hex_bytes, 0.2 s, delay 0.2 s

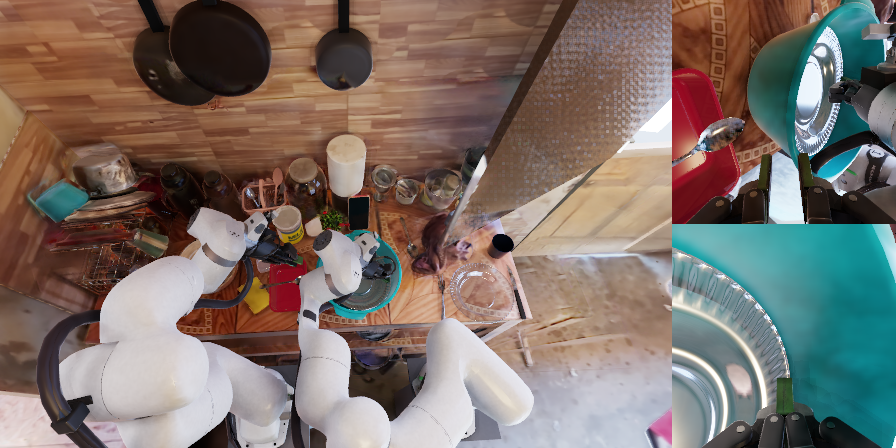R 143 1125 423, 59 81 -3, 81 -59 -4, 0. L -151 1009 439, 68 73 -3, 73 -68 -4, 25. Camera 1210, -2 87 49, 100 2 0

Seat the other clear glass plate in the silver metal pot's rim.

8417FA8007FA87C77CFFF800800800800800800B84
